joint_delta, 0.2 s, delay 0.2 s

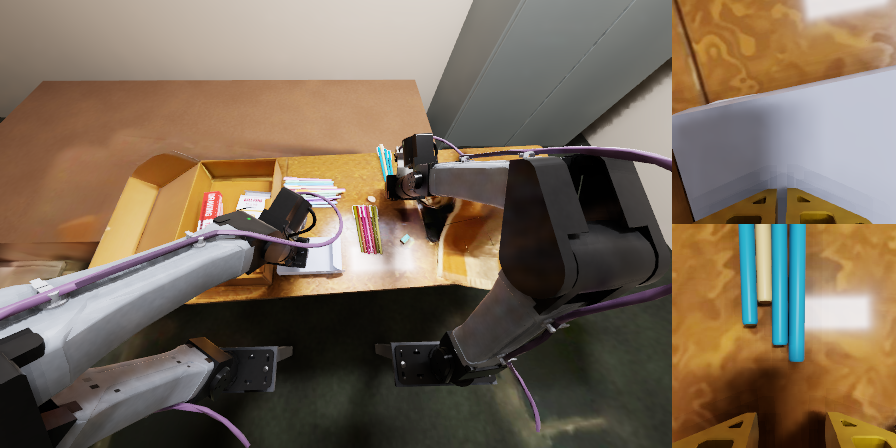R joints 6 111 63 -11 2 5, 444 -195 27, 52 1 -86, 0 -100 -1, 25. L joints -31 84 43 -33 -5 -20, 245 99 42, 27 -6 -96, -18 -98 1, 0. Camera 53 2 565, 46 -2 -89, -3 -100 1

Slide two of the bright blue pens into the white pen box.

R501518523536512506501 L501511488501500496500
